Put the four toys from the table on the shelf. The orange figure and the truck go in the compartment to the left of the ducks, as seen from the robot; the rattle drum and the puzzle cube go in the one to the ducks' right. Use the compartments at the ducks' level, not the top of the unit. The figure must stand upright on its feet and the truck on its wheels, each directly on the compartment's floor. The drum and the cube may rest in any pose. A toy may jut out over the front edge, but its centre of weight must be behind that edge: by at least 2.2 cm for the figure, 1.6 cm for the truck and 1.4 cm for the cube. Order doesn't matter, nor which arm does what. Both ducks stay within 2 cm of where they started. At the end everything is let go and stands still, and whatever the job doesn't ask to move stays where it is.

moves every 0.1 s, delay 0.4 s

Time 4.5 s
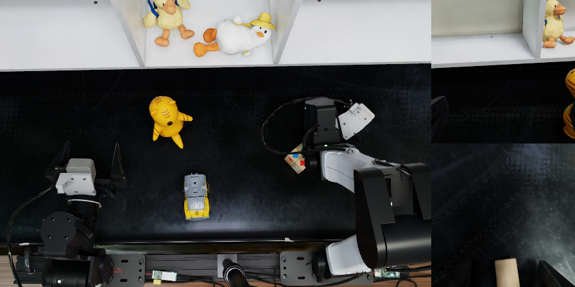C576 R581722318556569546562502422049 L443686298504508600600508495092

hold
R500499500500500500494
R500499500500500500494
R500499501501500500488
R500499501501500500488
R500499501501500500488
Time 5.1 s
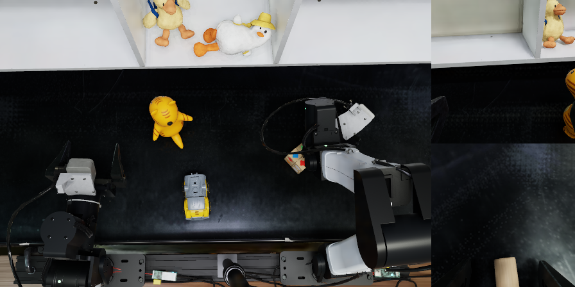C576 R581722318556569546562501422047 L443686298504508600600508495092

R500499501501500500488
R500499501501500500488
R500499501501500500488
R500500500500500500490
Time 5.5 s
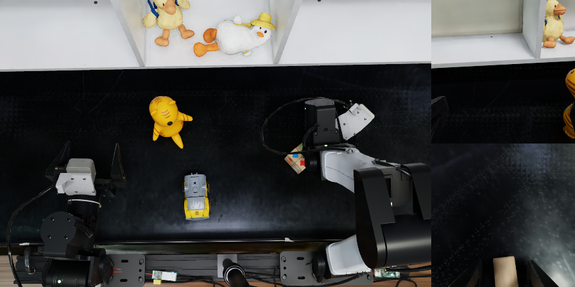C576 R581722318556569545562501422033 L443686298504508600600508495092

R500500500500500500492
R500500500500500499495
R500500500500500499495
R501489501500500499504
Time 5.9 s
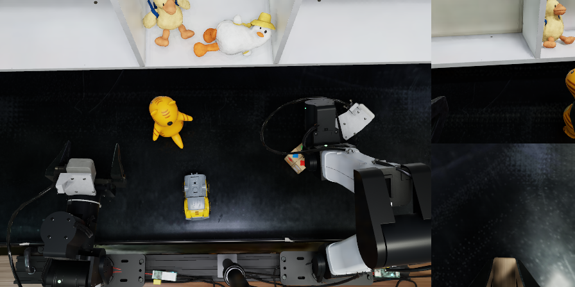C576 R581722318556569546562502422015 L443686298504508600600508495092

R503478502
R505457513503491498500
R507439527509482498500
R508436535509471497500
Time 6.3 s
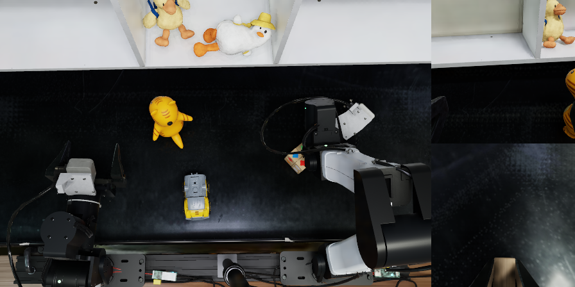C576 R581722318556569546562501422015 L443686298504508600600508495092

R506442538507464495500
R502449541505460494500
R499451544505458494500
R495456540506464495500
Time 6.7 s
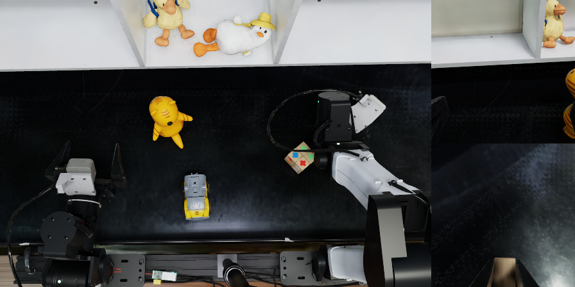C576 R585710322553567552568504426015 L443686298504508600600508495092

R492461535505470496500
R489477522503479498500
R488490512501486499500
R490500504499492501500
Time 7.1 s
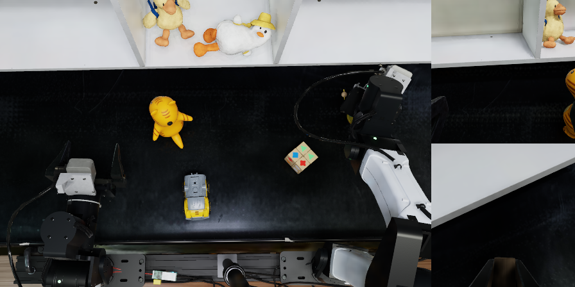C576 R591695333537561570587504450015 L443686298504508600600508495092

R493501502499495501500
R495501502499496501500
R496500502500497501500
R497499502
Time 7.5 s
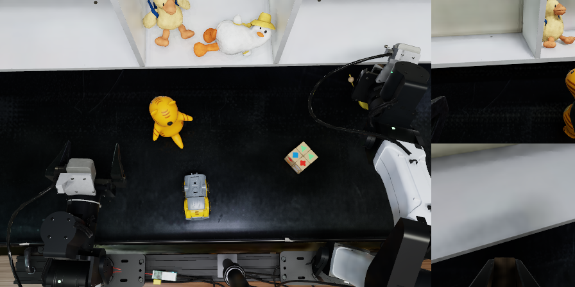C576 R590687340526556578594502467015 L443686298504508600600508495092

R498498502
R499498501
hold
hold
